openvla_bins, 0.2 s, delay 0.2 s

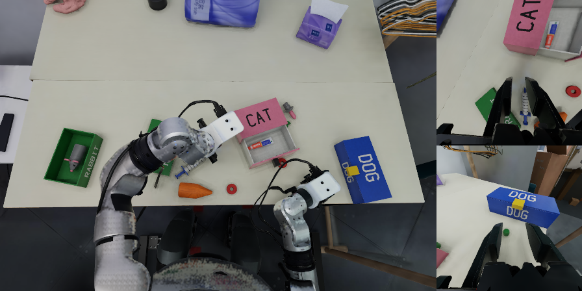R 306 93 649, 81 -35 47, 51 81 -28, 38. L -6 -23 612, 26 -17 95, 56 83 -1, 22. Camera 691, 3 -27 -96

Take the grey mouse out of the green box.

124 129 128 128 124 116 121 110 128 126 130 126 119 83
